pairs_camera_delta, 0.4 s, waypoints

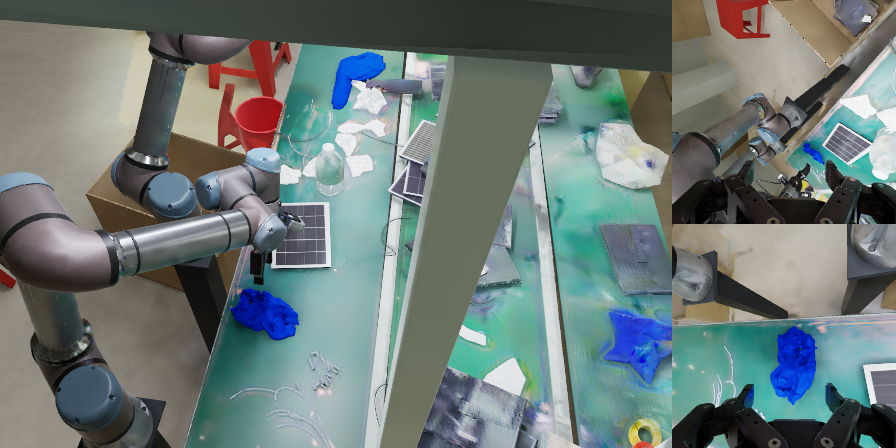R -179 122 1390, -6 86 50, 13 -49 86, 87. L -203 -504 1559, -36 93 -5, 75 32 57, 87. Camera 1320, 0 -61 -79

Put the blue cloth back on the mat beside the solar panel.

R: position x=-1 y=-9 z=-10 rotation rx=+0.4 ry=-0.1 rz=-0.2 grip=-1 | L: position x=-1 y=+0 z=+0 rotation rx=+0.0 ry=-0.3 rz=-0.3 grip=+1
